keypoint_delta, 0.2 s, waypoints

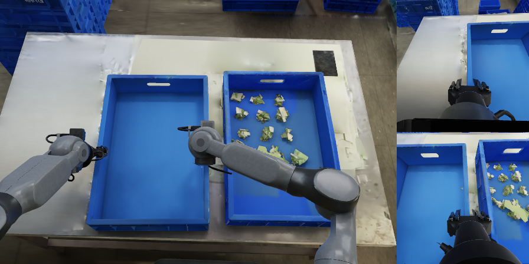R 28 1157 484, 1 95 32, 100 -1 -1, 49. L -363 1149 485, -1 90 43, 100 1 1, 49. Camera 1243, 0 90 44, 100 0 0

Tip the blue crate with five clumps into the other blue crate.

R498447480495495512504495513 L504451479508494511499495512
